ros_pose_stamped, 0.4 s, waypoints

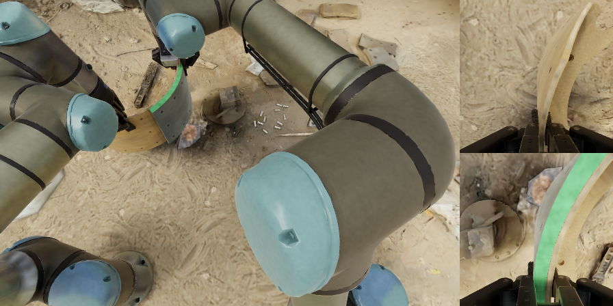R 595 159 221, 16 2 -99, -12 99 0, 18. L 394 284 220, 5 -15 -99, 93 36 -1, 7. Camera 78 3 745, 41 0 -91, 1 -100 0
right_pose: {position: {x: 0.5945, y: 0.1587, z: 0.2205}, orientation: {x: -0.061, y: 0.995, z: 0.004, w: 0.082}}
right_gripper: {position: 0.0182}
left_pose: {position: {x: 0.3941, y: 0.2838, z: 0.2197}, orientation: {x: 0.565, y: 0.821, z: -0.050, w: 0.063}}
left_gripper: {position: 0.0070}

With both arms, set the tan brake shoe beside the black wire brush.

right_pose: {position: {x: 0.7128, y: 0.1546, z: 0.2161}, orientation: {x: -0.060, y: 0.995, z: 0.005, w: 0.082}}
right_gripper: {position: 0.0000}
left_pose: {position: {x: 0.5127, y: 0.2805, z: 0.2174}, orientation: {x: 0.565, y: 0.821, z: -0.049, w: 0.066}}
left_gripper: {position: 0.0000}
